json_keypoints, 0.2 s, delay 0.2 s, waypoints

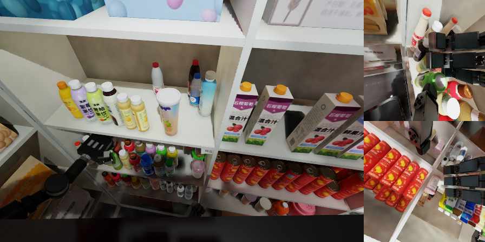R 214 -153 81, 86 -50 -9, -50 -86 -6, 72, tips -112 -55 137, -128 -135 141, -104 -157 137, -80 -175 129. L 505 401 169, -1 24 -97, 93 36 8, 0, tips -111 71 126, -113 117 128, -52 83 92, -31 102 84. Base. Camera 40 0 951, 68 -1 -74, -1 -100 0
{"right": {"points": [110.2, -93.3, 92.5, 236.9, -113.3, 84.3, 190.4, -192.7, 78.5], "thumb": [-112.0, -55.4, 137.3], "index": [-127.6, -135.2, 140.8], "middle": [-104.5, -156.7, 137.3], "ring": [-79.7, -175.0, 129.1]}, "left": {"points": [505.9, 372.4, 285.2, 514.5, 405.0, 169.6, 495.9, 397.8, 168.0], "thumb": [-111.2, 71.5, 126.1], "index": [-113.2, 117.3, 127.6], "middle": [-51.7, 82.7, 91.8], "ring": [-31.3, 101.5, 83.6]}, "base": [0.0, 0.0, 0.000]}

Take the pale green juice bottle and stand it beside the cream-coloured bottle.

{"right": {"points": [109.8, -93.2, 93.6, 236.1, -114.1, 84.1, 189.9, -192.3, 78.6], "thumb": [-112.1, -55.8, 137.0], "index": [-127.8, -135.4, 140.9], "middle": [-104.0, -156.0, 137.2]}, "left": {"points": [513.1, 370.6, 282.8, 522.6, 404.6, 167.7, 503.8, 398.0, 165.9], "thumb": [-111.2, 71.4, 126.2], "index": [-112.0, 116.1, 129.0], "middle": [-52.1, 83.2, 91.4], "ring": [-31.7, 102.0, 83.2]}}
